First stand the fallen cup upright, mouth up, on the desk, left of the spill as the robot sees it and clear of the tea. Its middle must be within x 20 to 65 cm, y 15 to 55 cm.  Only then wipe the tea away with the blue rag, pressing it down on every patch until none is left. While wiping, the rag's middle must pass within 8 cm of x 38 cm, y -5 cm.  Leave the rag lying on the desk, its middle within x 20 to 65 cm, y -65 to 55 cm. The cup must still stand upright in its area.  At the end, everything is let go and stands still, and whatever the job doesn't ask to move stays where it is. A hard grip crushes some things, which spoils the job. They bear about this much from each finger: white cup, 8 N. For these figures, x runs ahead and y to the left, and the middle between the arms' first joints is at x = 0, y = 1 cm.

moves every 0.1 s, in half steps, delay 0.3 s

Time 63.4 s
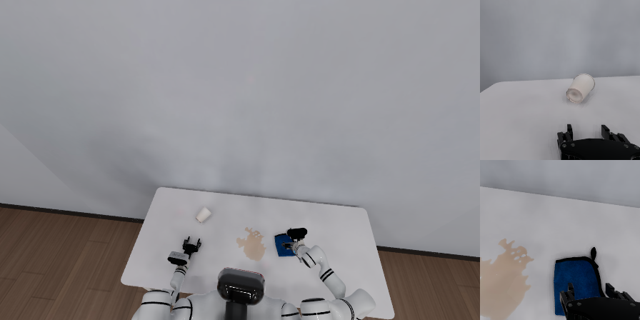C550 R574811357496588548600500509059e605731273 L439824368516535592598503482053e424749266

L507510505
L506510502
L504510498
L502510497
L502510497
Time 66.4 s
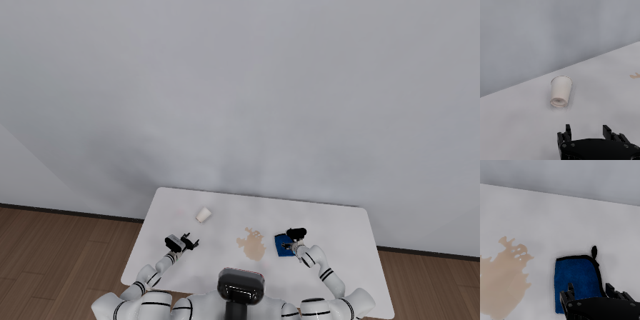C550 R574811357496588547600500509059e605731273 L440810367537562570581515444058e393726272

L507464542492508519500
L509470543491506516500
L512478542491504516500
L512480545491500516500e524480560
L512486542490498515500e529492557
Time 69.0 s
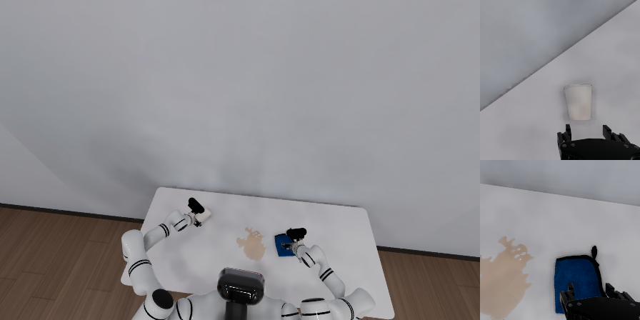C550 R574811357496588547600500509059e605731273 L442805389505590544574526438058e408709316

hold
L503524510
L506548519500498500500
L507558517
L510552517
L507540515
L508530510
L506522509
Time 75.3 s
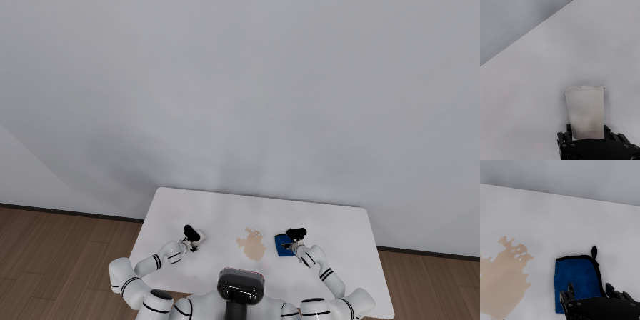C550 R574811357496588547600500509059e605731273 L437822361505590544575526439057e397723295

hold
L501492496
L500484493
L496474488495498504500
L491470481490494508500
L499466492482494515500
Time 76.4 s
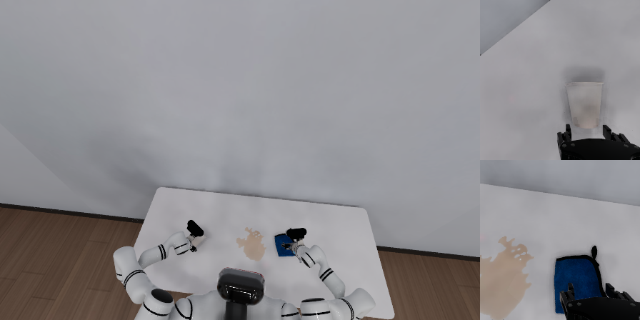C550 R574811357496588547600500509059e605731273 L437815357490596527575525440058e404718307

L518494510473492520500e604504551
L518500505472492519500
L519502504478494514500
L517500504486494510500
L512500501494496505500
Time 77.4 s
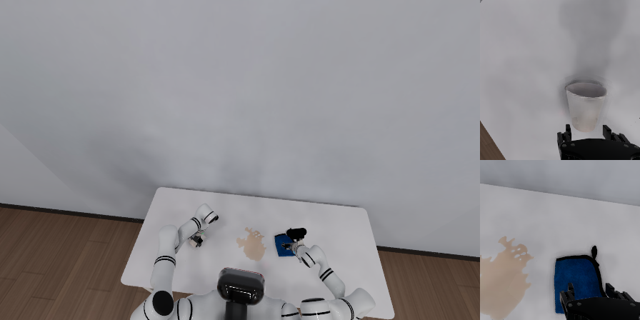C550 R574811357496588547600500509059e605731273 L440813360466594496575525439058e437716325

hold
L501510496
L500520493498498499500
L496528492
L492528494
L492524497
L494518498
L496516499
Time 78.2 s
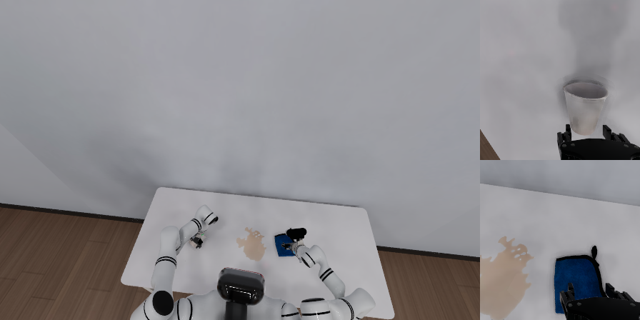C550 R574811357496588547600500509059e605731273 L439817359467594496576524440058e438718324

L496514499
L496514499
L497512498
L498510499
L497510500
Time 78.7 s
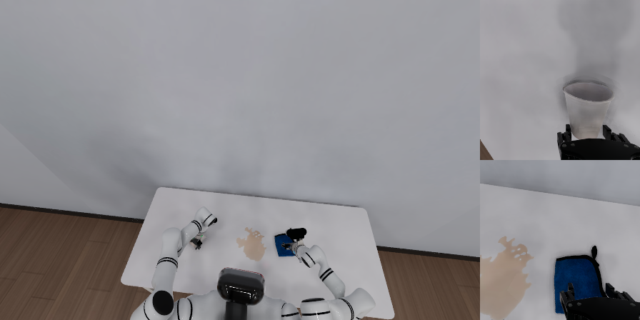C550 R574811357496588547600500509059e605731273 L438821359467594495576524440058e439719323

L499508502
L500506503
L503504502
hold
L503500502500500500495
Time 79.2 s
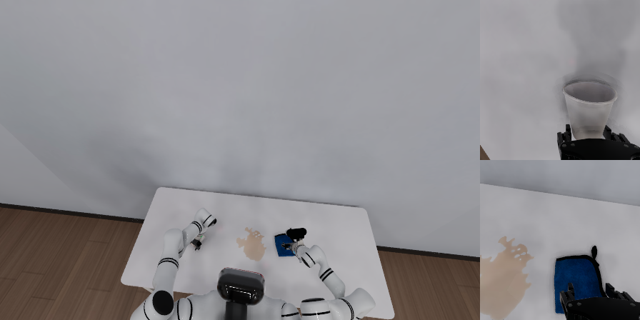C550 R574811357496588547600500509059e605731273 L437823359467594495576524440058e440720323

L502500501500500500495
L503500502500500500495
hold
hold
hold
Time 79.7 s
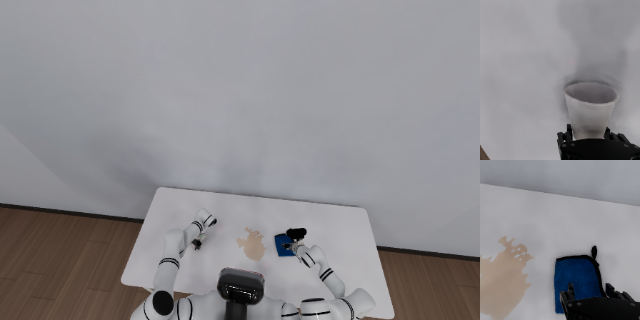C550 R574811357496588547600500509059e605731273 L437823359466594495576524440054e441720323

L500492500
L500486500
L497470500
L493458500
L492470501
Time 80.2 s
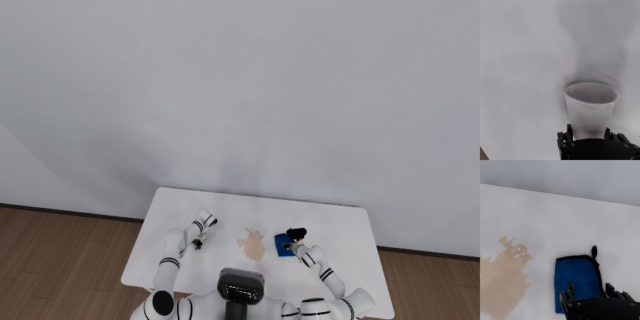C550 R574811357496588547600500509059e605731273 L438822359467594495576524439054e441720323

L492488501
L494498498
L496500499
L496500499
L496500499
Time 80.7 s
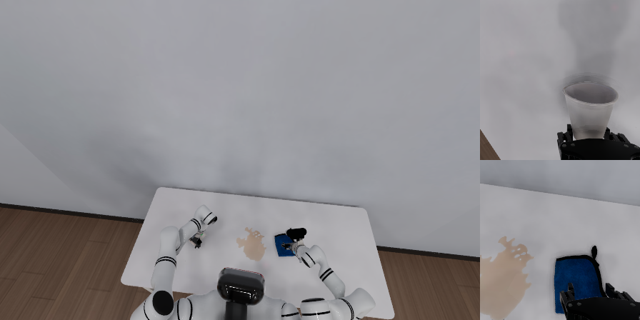C550 R574811357496588547600500509059e605731273 L438816359467594495576524439054e437717324

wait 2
L498496499508500496500
L498490499513498492500
L493490500521498488500
L490494503529498483500
L493498500531498480500
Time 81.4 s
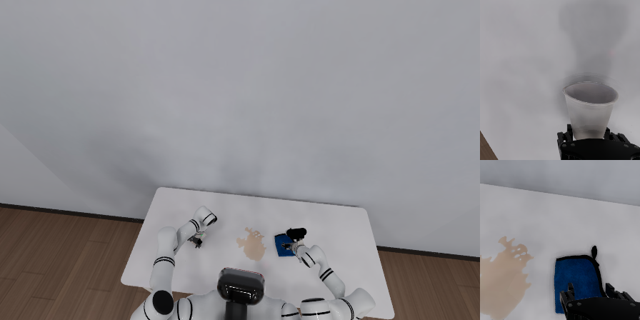C550 R574811357496588547600500509059e605731273 L439816359470595499577524441054e430718322

L491500499529498479500
L493500500529498479500
L492502497530496482500
L495504497530496482500
L498504496529498479500
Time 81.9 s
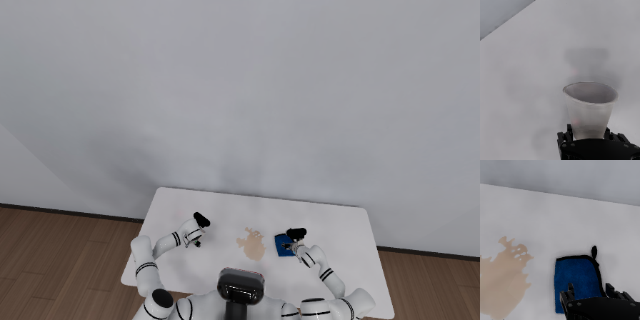C550 R574811357496588547600500509059e605731273 L439815360486596525583524451054e410719311

L498504496529498479500e457536401
L495506494530496482500e470540393
L500510490529496479500
L505508489528498478500
L503508492529496479500
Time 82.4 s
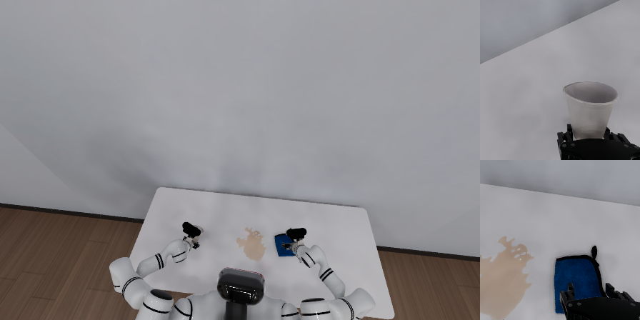C550 R574811357496588547600500509059e605731273 L438814362501586551589523460054e398725290

L503510492529496479500
L504516488527496480500
L505516489528496478500
L508518489528496478500e608558395
L511524484528496478500
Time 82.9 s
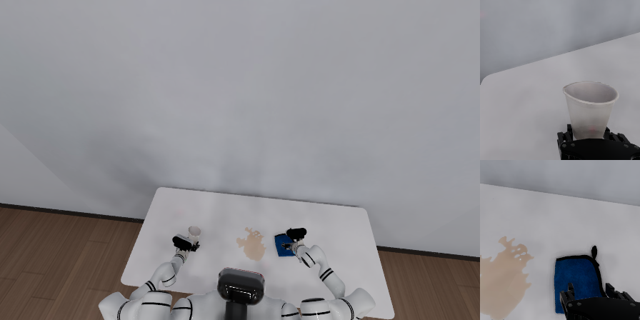C550 R574811357496588547600500509059e605731273 L439815362513568572593516468053e402735265

L516524487527492472500
L522526489527496472500
L525526496523498477500
L526524501518498481500
L525510506511500488500
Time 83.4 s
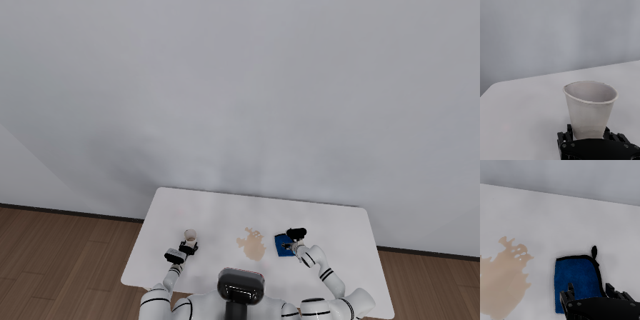C550 R574811357496588547600500509059e605731273 L437819361520544588596508474053e423746250

L517510507503502495500
L508512506
L505514503
L508510503
L508510503
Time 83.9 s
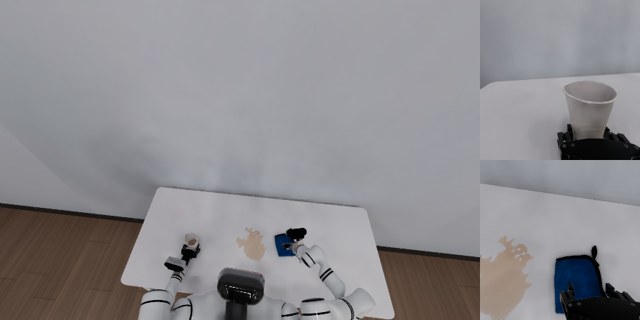C550 R574811357496588547600500509059e605731273 L439824361522535591597503475053e431750258

L507510505
L506514502
L506514499
L505514496
L505514493
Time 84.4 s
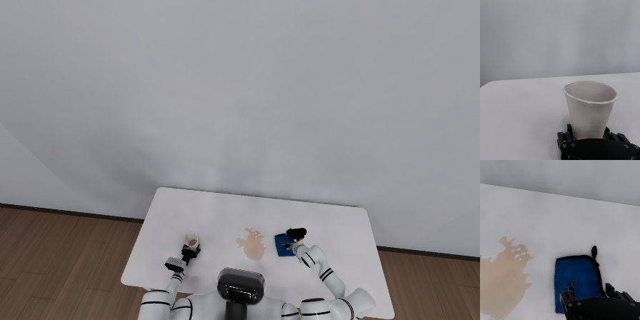C550 R574811357496588547600500509059e605731273 L439826362522533592597503475053e431751263

L503514492
L503514492
L503514492
L503514492
L503514492
L503514492
L503514492
L503514492
L503514492
L503514492
L503508492497500500506
L503502492497500500506
L502502487
L500502483
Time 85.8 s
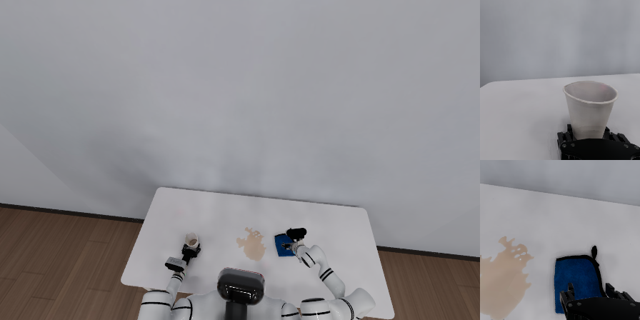C550 R574811357496588547600500509059e605731273 L439826362522533592597503475054e431751264

L495502469
L492500455
L488490450
L488482455
L486482464e481484450
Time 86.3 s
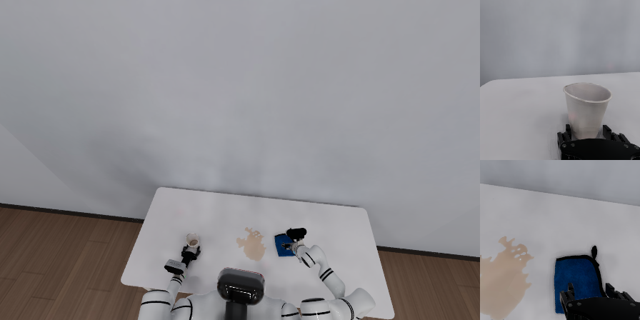C550 R574811357496588547600500509059e605731273 L439826356523534591597502475058e431750258

L489468468e475476438
L481448472
L482464480
L489492488
L501502496
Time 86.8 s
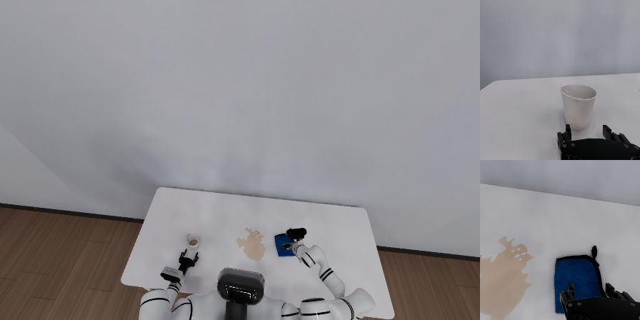C550 R574811357496588547600500509059e605731273 L438818348523534591597502475058e428747247

hold
hold
R497524505
R494544508
R491550506
R491528506
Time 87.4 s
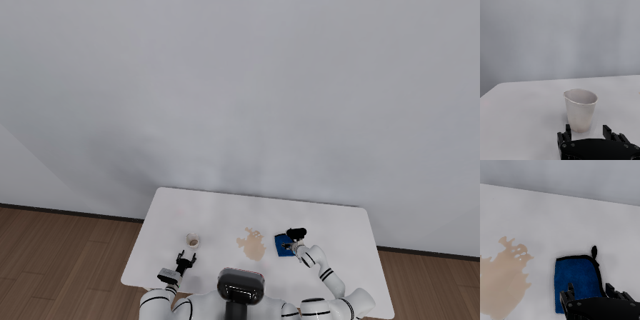C550 R574813357496588548600500509059e604732273 L436817346522534591597503475058e427744242

R494522508
R497520515
R498522513
R496516512
R495512507
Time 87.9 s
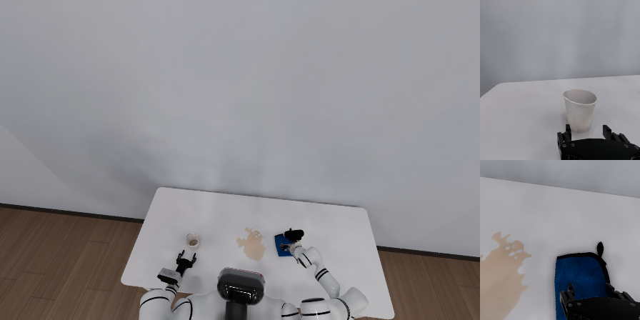C550 R573821359496588547600500509059e601735275 L436817346522534591597503475058e427744242

R495510507
R497512508
R499512509
R497514508
R497512500
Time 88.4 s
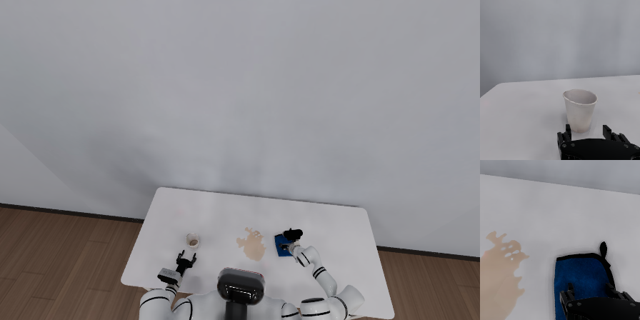C550 R573824361496588547600500509059e599736276 L436817346522534591597503475058e427744242

R500510493
R501510491
R501510491
R501510491
R502508490
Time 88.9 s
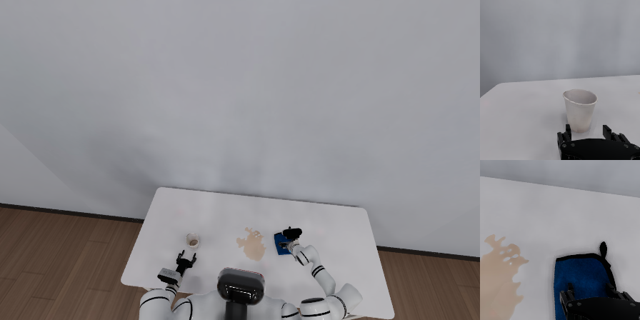C550 R572825363495587549600500509059e597737278 L436817346522534591597503475058e427744242

R501508488
R501508488
R502508490
R502510490
R501510488
R501508488
R502508490
R502510490
R501510488
R501508488
R502508490
R476508488
R450506487
R428506488
R422508489
R425508492
R424508493
R425508499
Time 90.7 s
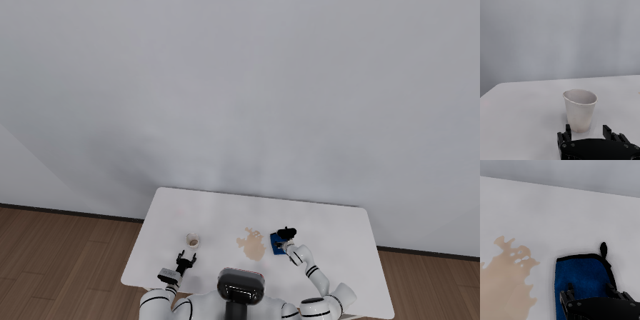C550 R563825364497587549600499508059e592740279 L436817346522534591597503475058e427744242

R427508503
R433510509
R434510515
R438508522
R441508525e458488556
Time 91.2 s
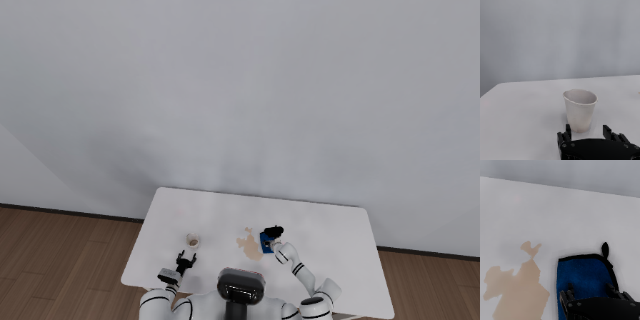C550 R547825366496587549600499509059e582743286 L436817346522534591597503475058e427744242

R443508529e459482559
R445508530
R443508529
R440508526
R434508515
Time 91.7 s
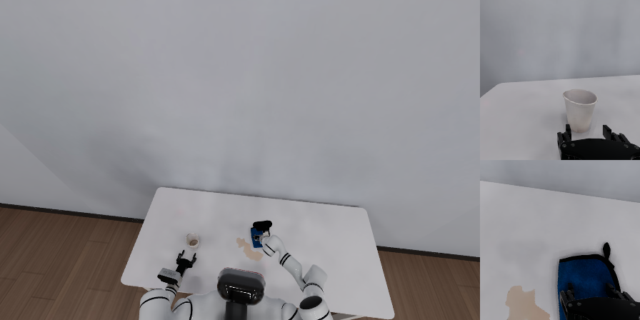C550 R534825375496587549600499509059e571741297 L436817346522534591597503475058e427744242

R431508505e444474539
R428508488e452478530
R432508475
R440508456
R450510443
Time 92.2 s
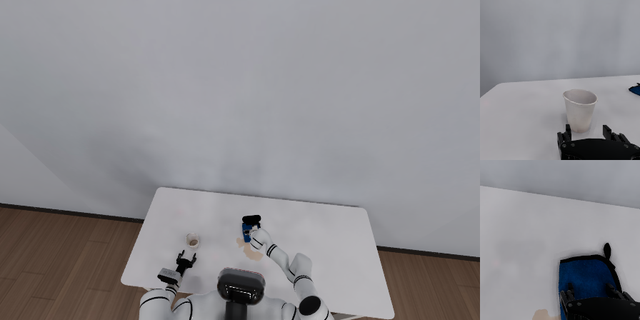C550 R520825381496587549600499508059e560738304 L436817346522534591597503475058e427744242

R465510432
R479510425494500501500e515508493
R501510425493500500500e532504496
R520510429494500498500
R539510434
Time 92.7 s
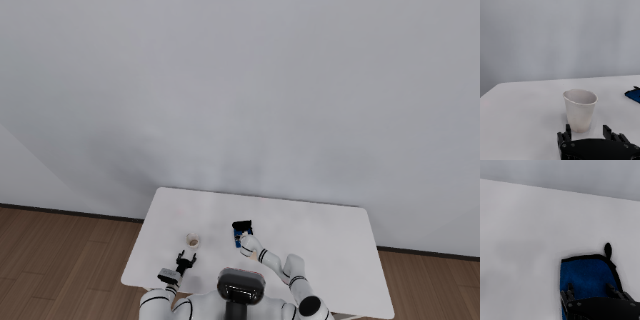C550 R508824370495587549600500510059e557739303 L436817346522534591597503475058e427744242

R548512438
R558510445496504499500e560500488
R563510449496504499500e561494489
R571510457495504497500
R574510461497504498500
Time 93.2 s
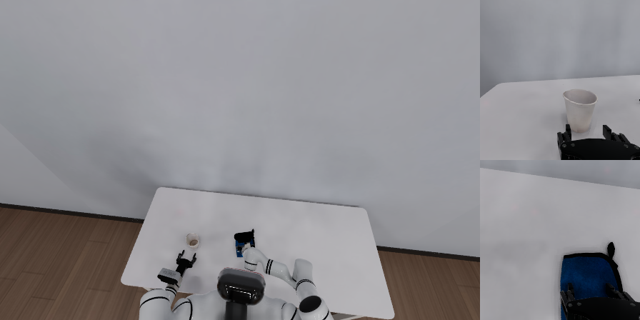C550 R513824356494587548599501511059e567741298 L436817346522534591597503475058e427744242

R576510465
R576510468
R577510473498504496500
R578510476496504495500
R579510477
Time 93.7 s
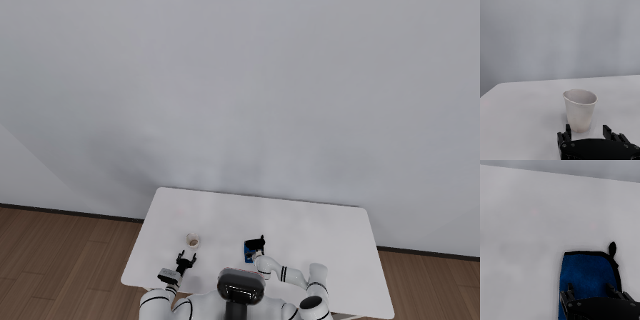C550 R527825348493587548599502511059e582739294 L436817346522534591597503475058e427744242

R581508478
R580508480
R579510482
R579510482
R581508481
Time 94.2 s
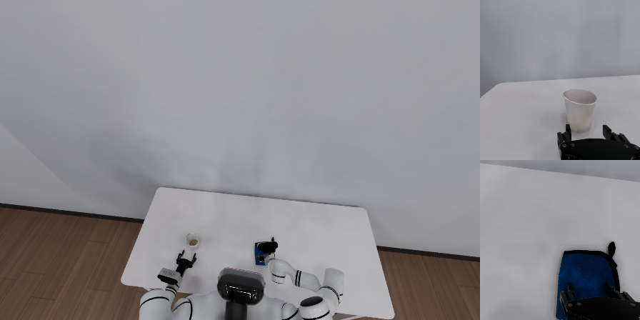C550 R543825346495588548600501510059e594735288 L436817346522534591597503475058e427744242

R556496483
R529482486
R506458485
R504438483
R504432476e526474484
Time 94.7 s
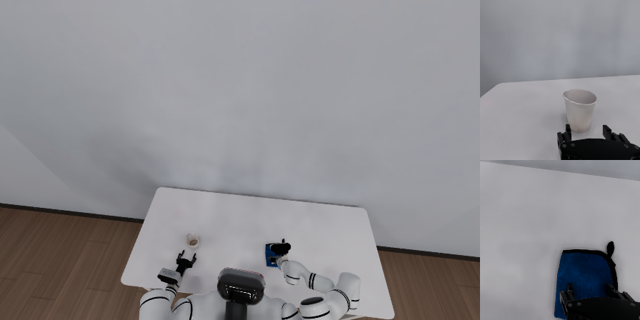C550 R556824343496589546600500509059e603728283 L436817346522534591597503475058e427744242

R507434473e525476481
R505464479
R505490493
R504500498
hold
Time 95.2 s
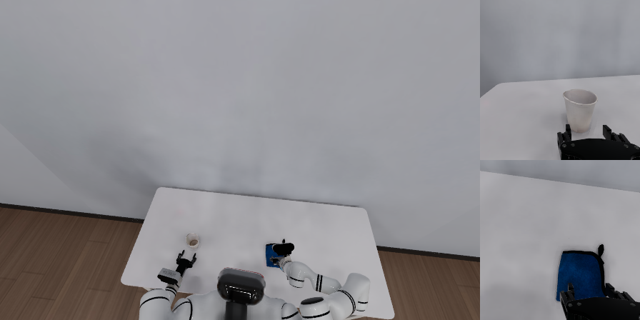C550 R556809338496588547600500509059e607724282 L436817346522534591597503475058e427744242

hold
hold
hold
hold
hold
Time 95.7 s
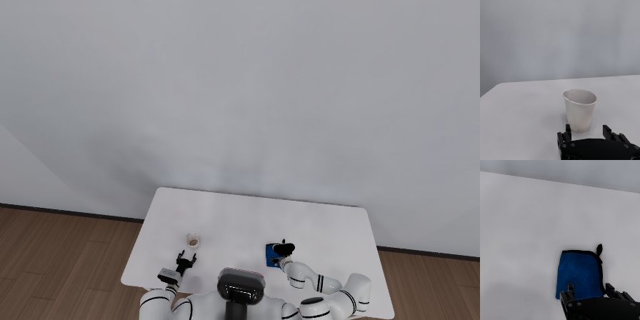C550 R557809338496588547600500509059e608724282 L436817346522534591597503475058e427744242

hold
hold
hold
hold
hold
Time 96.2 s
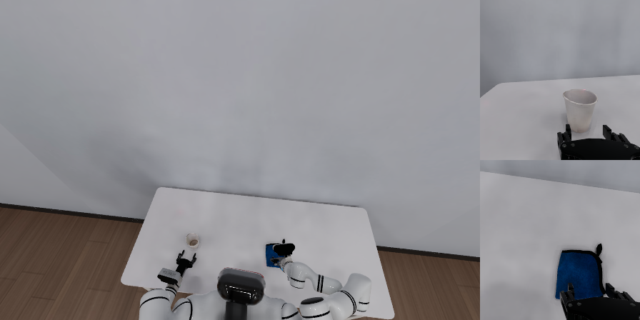C550 R557809338496588547600499509059e608724282 L436817346522534591597503475058e427744242

hold
hold
hold
hold
hold
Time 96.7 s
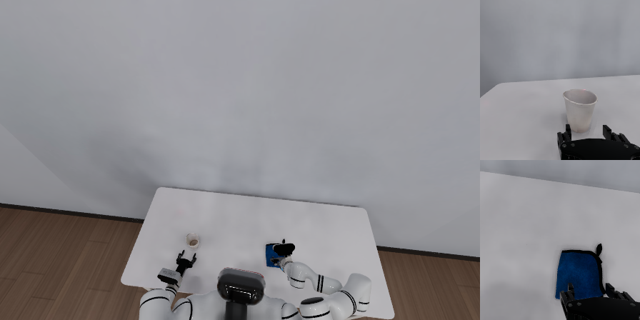C550 R557809338496588547600499509059e608724282 L436817346522534591597503475058e427744242

done
